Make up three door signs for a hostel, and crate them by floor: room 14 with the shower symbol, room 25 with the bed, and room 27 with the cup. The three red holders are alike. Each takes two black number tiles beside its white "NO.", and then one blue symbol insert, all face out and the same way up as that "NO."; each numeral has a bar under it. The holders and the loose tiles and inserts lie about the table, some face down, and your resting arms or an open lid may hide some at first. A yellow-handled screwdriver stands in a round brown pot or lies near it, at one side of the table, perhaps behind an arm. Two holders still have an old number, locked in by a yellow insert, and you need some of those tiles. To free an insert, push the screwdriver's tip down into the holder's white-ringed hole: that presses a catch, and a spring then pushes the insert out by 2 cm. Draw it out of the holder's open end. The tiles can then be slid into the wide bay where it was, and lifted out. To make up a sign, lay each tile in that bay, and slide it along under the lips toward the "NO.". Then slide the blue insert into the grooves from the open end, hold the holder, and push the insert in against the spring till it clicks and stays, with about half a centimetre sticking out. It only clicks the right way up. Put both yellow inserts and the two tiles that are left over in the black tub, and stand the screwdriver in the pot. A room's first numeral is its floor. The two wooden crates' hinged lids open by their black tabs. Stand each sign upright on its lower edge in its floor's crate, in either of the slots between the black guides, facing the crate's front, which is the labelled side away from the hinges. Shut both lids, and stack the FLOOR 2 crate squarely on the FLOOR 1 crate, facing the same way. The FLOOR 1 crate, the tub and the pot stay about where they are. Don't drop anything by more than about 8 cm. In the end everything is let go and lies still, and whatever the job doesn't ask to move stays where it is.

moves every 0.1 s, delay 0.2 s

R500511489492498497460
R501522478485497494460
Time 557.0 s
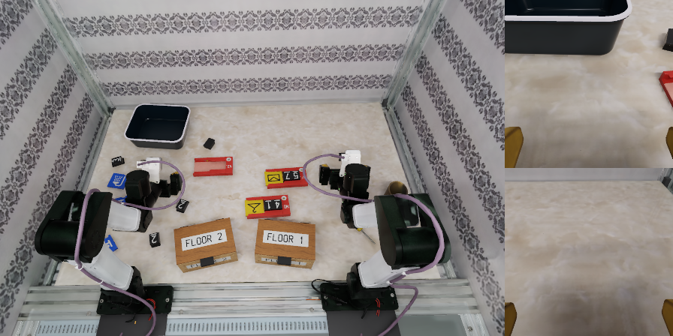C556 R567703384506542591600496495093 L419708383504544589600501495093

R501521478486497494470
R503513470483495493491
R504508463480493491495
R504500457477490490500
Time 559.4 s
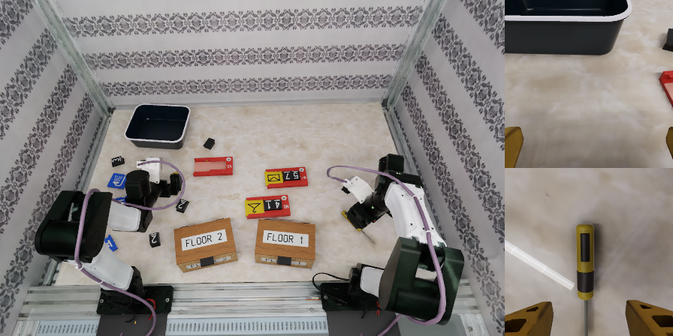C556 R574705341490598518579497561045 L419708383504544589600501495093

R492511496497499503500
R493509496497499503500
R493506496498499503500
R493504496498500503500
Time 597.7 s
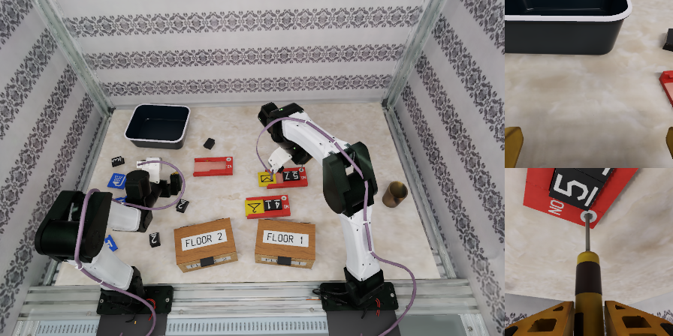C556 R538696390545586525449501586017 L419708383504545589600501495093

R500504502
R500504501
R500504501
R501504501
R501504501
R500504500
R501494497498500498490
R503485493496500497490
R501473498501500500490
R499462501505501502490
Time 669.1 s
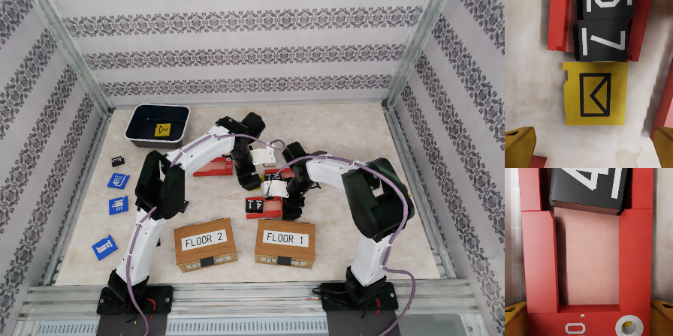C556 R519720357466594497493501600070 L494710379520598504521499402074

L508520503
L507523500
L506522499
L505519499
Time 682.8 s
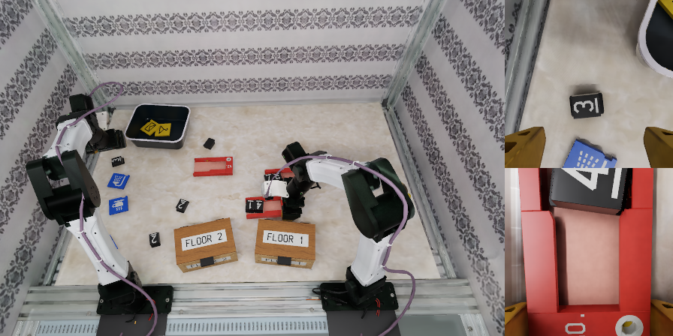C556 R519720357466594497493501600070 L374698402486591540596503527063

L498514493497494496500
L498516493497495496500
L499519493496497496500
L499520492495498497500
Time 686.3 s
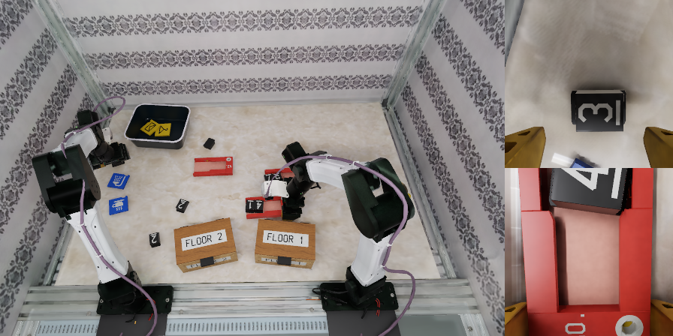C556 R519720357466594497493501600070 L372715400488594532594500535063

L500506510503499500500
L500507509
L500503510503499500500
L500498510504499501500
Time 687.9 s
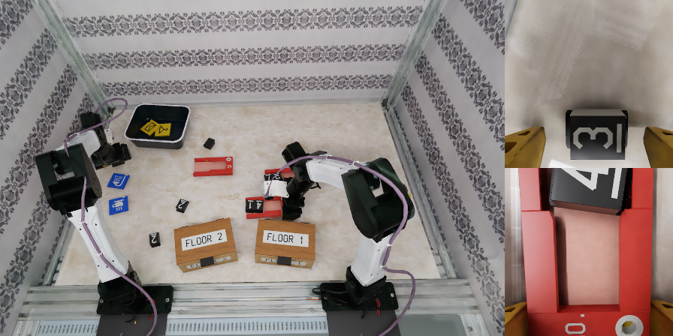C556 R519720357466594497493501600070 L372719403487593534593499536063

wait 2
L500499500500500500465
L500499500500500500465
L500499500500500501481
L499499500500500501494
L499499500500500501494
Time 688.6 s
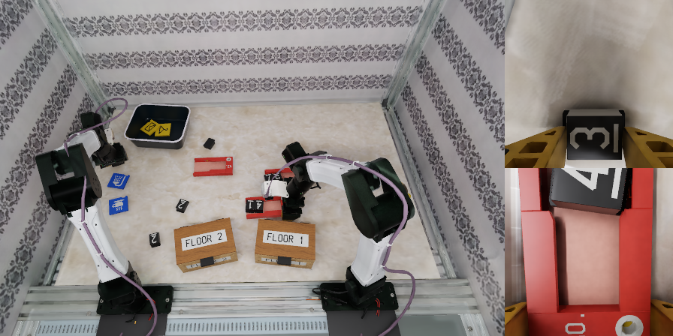C556 R519720357466594497493501600070 L372719403487593534593499536033

L499499500500500500494
L501491495497500500504
L503484490495500499500
L504464490496501499500
L504445493498503500500
L508427504503505501500
L513416512508507502500
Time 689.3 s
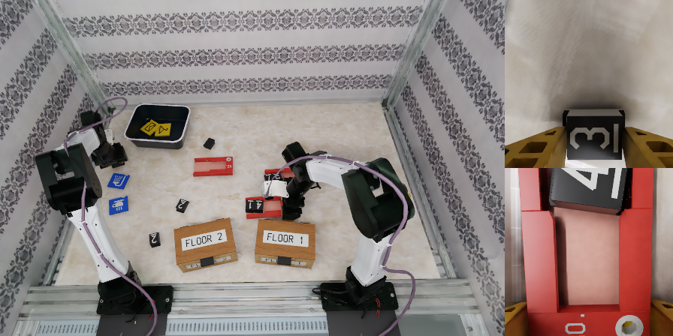C556 R519720357466594497493501600070 L373716401489595530593499536033

L521416519509509503500
L528423522509510503500
L529441524507509502500
L528459523506508502500
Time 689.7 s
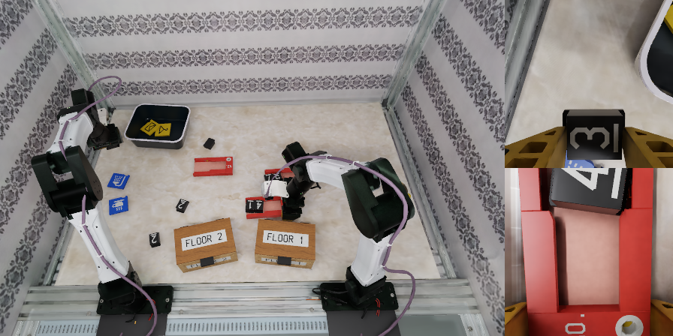C556 R519720357466594497493501600070 L377692410488591541595499531033

L525476524504506501500
L517494518501504501500
L517505522501504501500
L518507525503504501500
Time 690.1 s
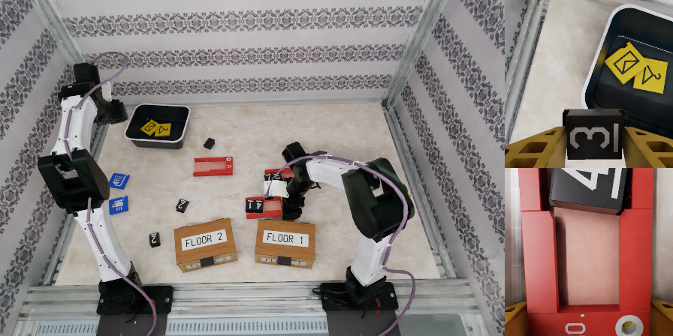C556 R519720357466594497493501600070 L386678420489585552597499523033

L521504534507504502500
L517500532508503502500
L516503536510503502500
L515506539512504502500
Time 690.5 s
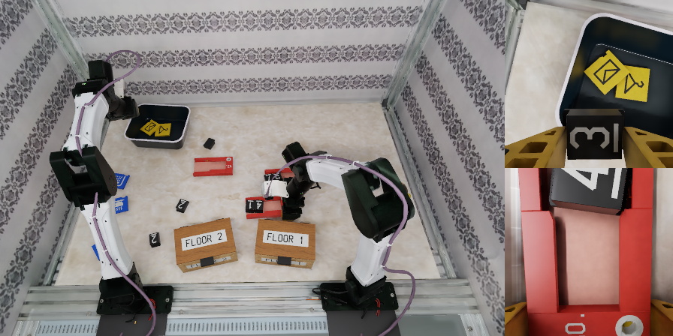C556 R519720357466594497493501600070 L392681425492585553598498518033

L516510543514504502500
L512508536512503502500
L510518528511503502500
L507529521509504502500
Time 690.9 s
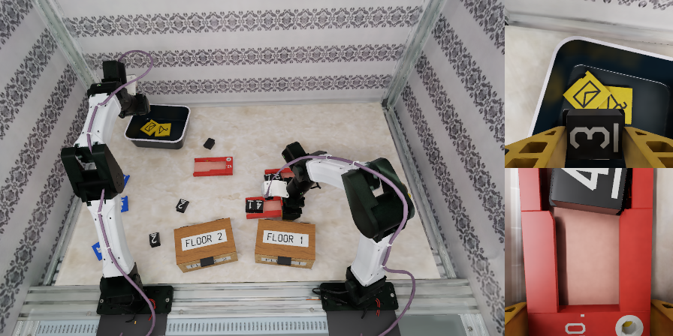C556 R519720357466594497493501600070 L399684435494579561599498512033

L505540517507504502500
L503534512505503502500
L502525510505503502500
L502523507503502501500
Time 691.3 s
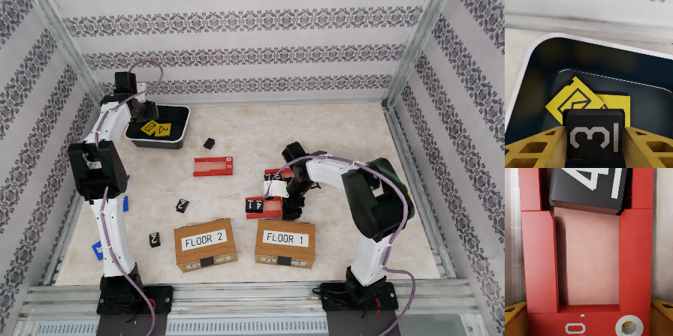C556 R519720357466594497493501600070 L401695437495578562599498511033

L501524503500502501500
L500520503
L500520503
L500521501499502501500
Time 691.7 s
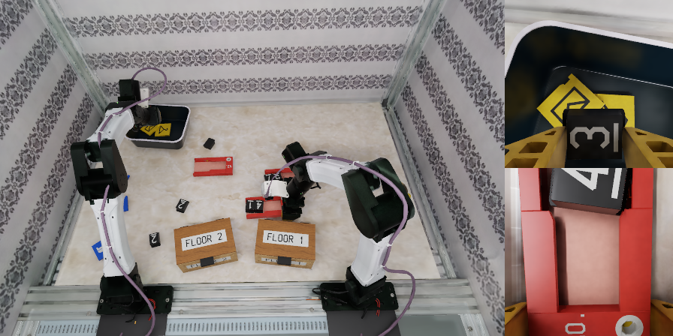C556 R519720357466594497493501600070 L402700438495577563599498510033

L500521501
L500520501
L500520501499502501500
L500521500
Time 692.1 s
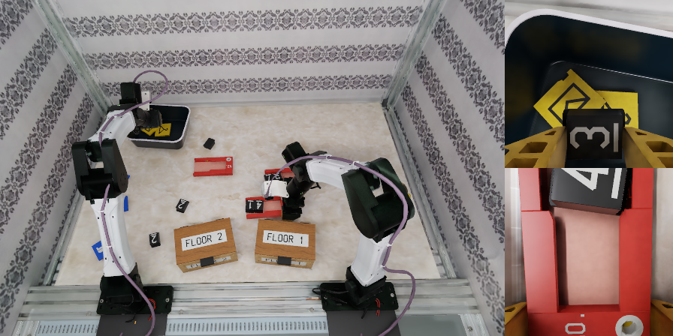C556 R519720357466594497493501600070 L402703437495578563599498510033

L501518501
L501516501
L500512502
L500510503
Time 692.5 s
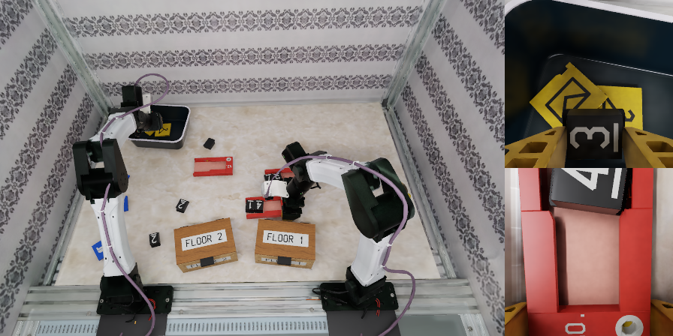C556 R519720357466594497493501600070 L402707436495579562599498510033

L500510503
L501511502
L501510501
L501507501
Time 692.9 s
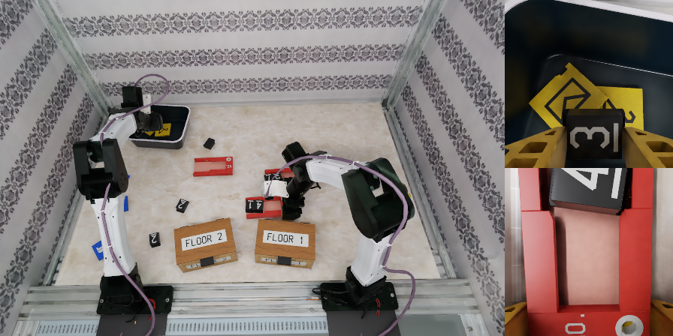C556 R519720357466594497493501600070 L402707437495578562600498510033

L500503501
hold
L500497501
L500498500
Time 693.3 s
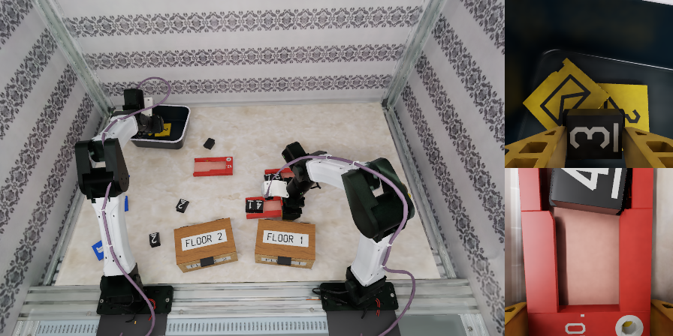C556 R519720357466594497493501600070 L402710437496579562600499508033

hold
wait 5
L500499500499500500516
L500498500499500500516
L500499500499499500511
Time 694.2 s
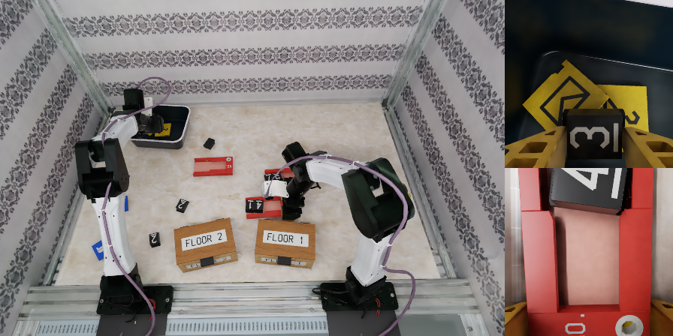C556 R519720357466594497493501600070 L402710437496578562600499508038

hold
hold
hold
L500494494496500500500
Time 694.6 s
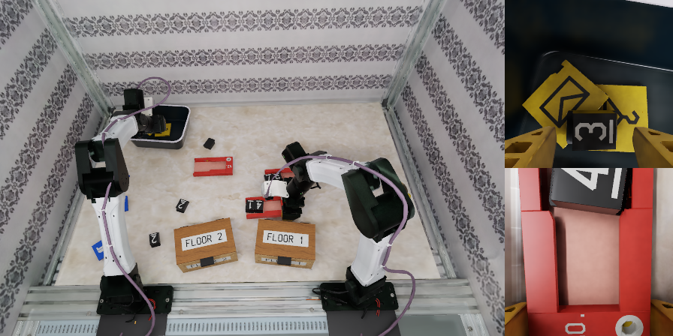C556 R519720357466594497493501600070 L402710437496579562600499508048

L501489488493500500500
L502472486492502500500
L504457486492505500500
L520450483494510501500
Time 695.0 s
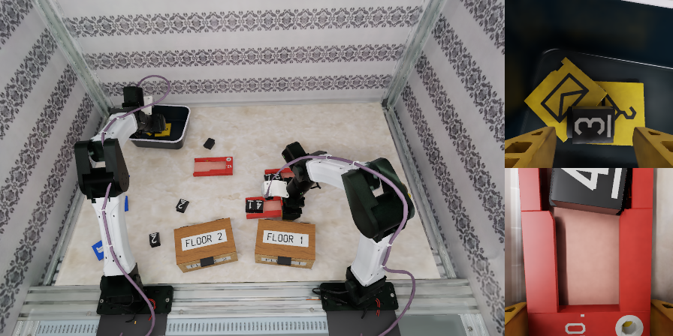C556 R519720357466594497493501600070 L402708436496581559600499508048

L536453479494514502500
L547472471492515502500
L551476469493515501500
L545474472496513501500
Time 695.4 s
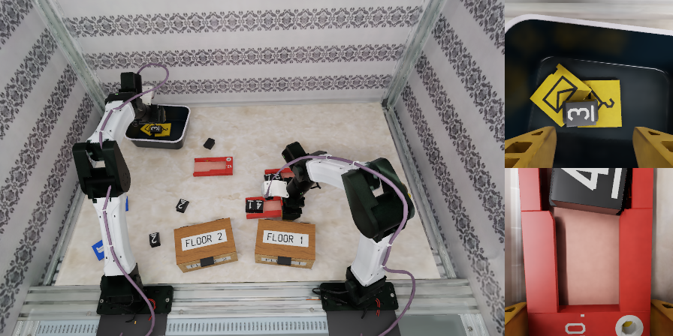C556 R519720357466594497493501600070 L408697434499584554600500501048

L538474473498512501500
L536479471497511501500
L537485468495511501500
L525489474496508501500
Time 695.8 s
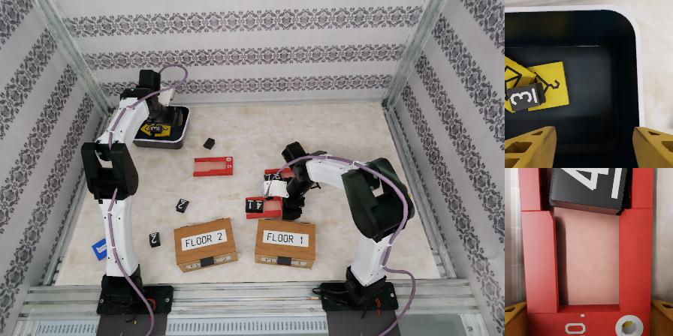C556 R519720357466594497493501600070 L424694428506587549599501486048

L526489475496509501500
L528488475497509501500
L534487473497511501500
L539493474497514501500
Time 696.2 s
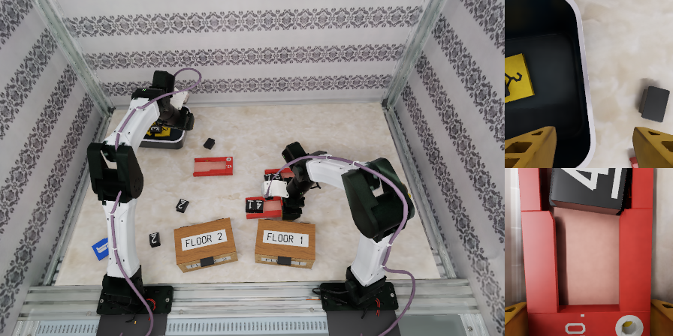C556 R519720357466594497493501600070 L434694423509589544597501477048

L539500475497515501500
L530505478497513500500
L515513487497510500500
L505515496498507500500
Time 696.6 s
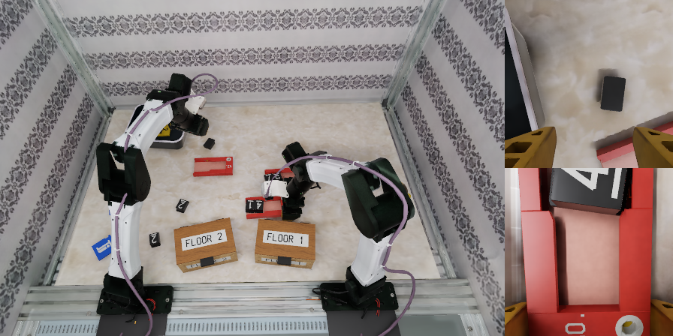C556 R519720357466594497493501600070 L449696417514591538593501463048

L499517503499506500500
L498522505498505501500
L498526505497504501500
L499520505498503500500
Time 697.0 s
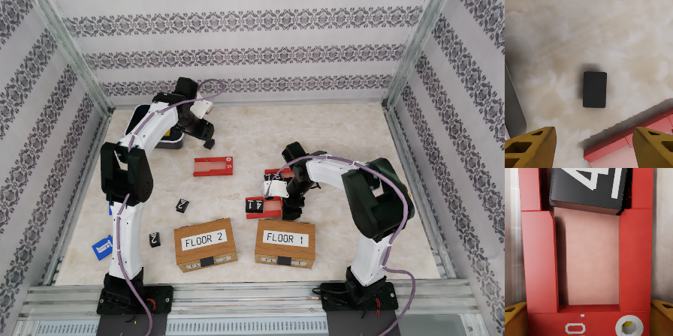C556 R519720357466594497493501600070 L451699416516592536590501457048

L500511506
L501504507
L501505507
L501508506
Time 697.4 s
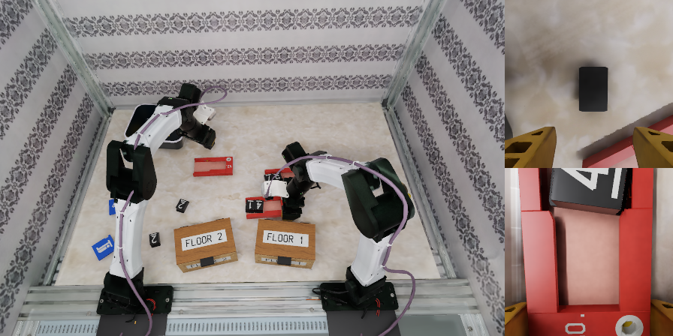C556 R519720357466594497493501600070 L452705416516593532589500455048

L501511505500500499500
L500514503
L500513502
L500508502
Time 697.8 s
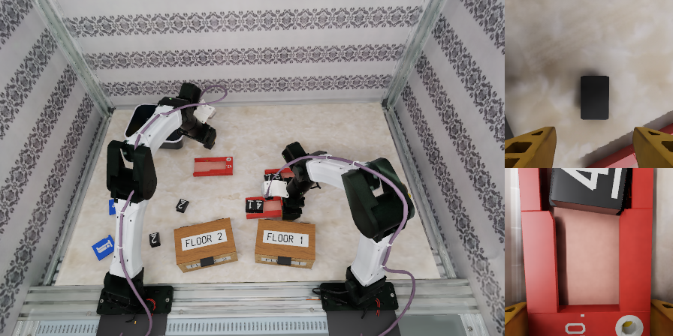C556 R519720357466594497493501600070 L452707418516593533589500455048

L500503503
L500502503
L500502503
L500502503
L500502502
L499502501
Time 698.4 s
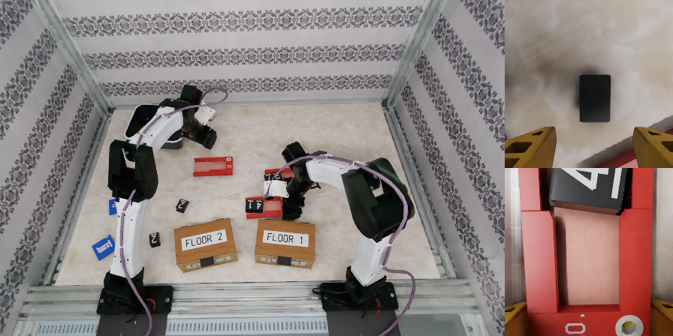C556 R519720357466594497493501600070 L452708418516593533589500455048

L499502501
L498503500
L499503499
L499502499
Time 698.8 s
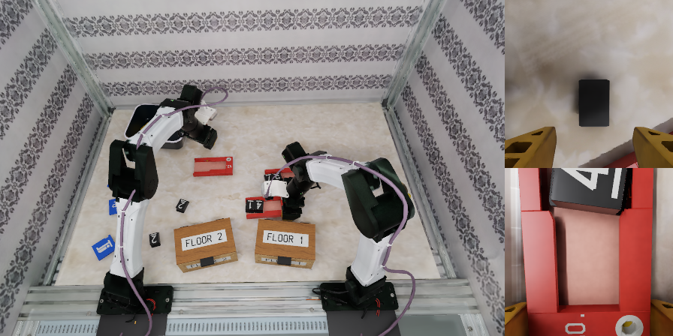C556 R519720357466594497493501600070 L453708418517593534589500455048

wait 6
L501506503
L503511506501500500500
L503516508
L504514509
L503512508
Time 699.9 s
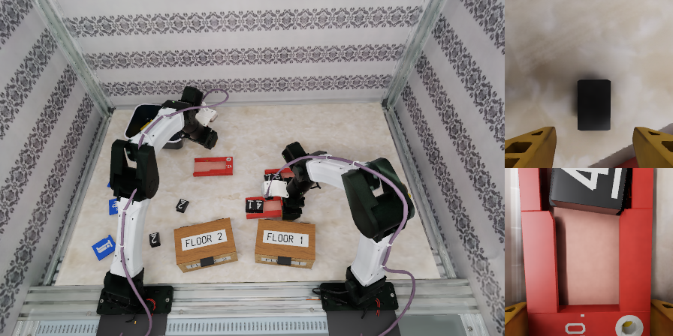C556 R519720357466594497493501600070 L453712419517593532589499455048

L502510507
L501509505
L501509503
L501509502
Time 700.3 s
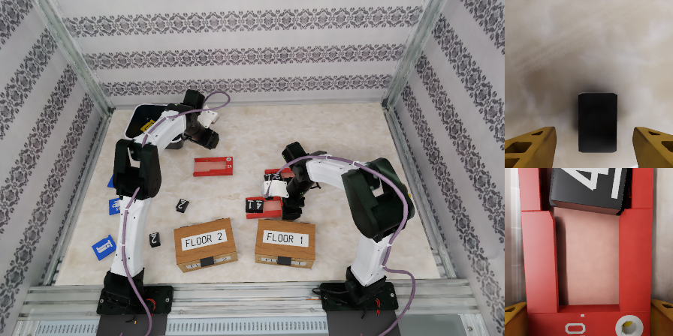C556 R519720357466594497493501600070 L453715421517593534589500455048

L501511502499500501500
L501512501
L501510500
L501501502
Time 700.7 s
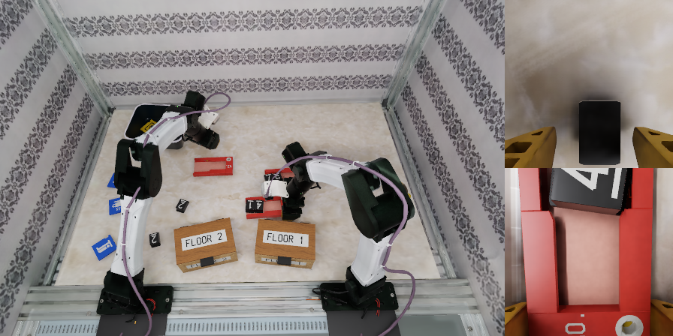C556 R519720357466594497493501600070 L453719421517593533589500455048

L502495503
L502495503
L502495503
L502495502
L502495502
L501495502
L501496502
L501497501
